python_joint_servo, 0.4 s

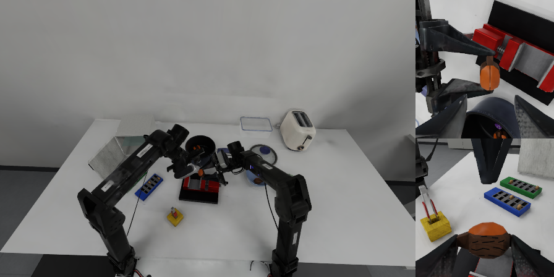R joints 24 112 85 -35 -70 -62, 329 18 147, -24 93 -28, 97 25 -2, 48. L joints -28 100 105 -71 20 132, 325 55 202, 14 -47 -87, -23 84 -49, 44. Camera -80 8 824, 68 -1 -73, 3 -100 3
right.servo_j([0.412, 1.950, 1.492, -0.617, -1.223, -1.078])
right.gripper.move(0.048)
left.servo_j([-0.491, 1.741, 1.826, -1.242, 0.345, 2.303])
left.gripper.move(0.044)

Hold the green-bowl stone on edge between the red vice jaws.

right.servo_j([0.416, 1.945, 1.496, -0.629, -1.238, -1.081])
right.gripper.move(0.041)
left.servo_j([-0.491, 1.740, 1.825, -1.241, 0.348, 2.303])
